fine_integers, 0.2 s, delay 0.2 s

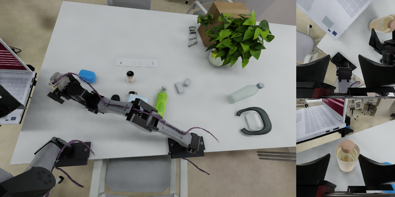R 310 369 95, 48 87 -5, 87 -48 0, 87. L 135 441 213, 30 29 -91, 70 -71 1, 87. Camera 7 3 707, 36 -14 -92, -5 -99 14
30959,36900,9538,-16140,-9537,-15414,8700,13533,44125,21272,-27092,-11129,-5942,8700

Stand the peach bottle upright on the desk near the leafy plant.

32392,37803,8383,-16277,-9396,-15522,8700,13544,44134,21291,-27091,-11128,-5946,8700
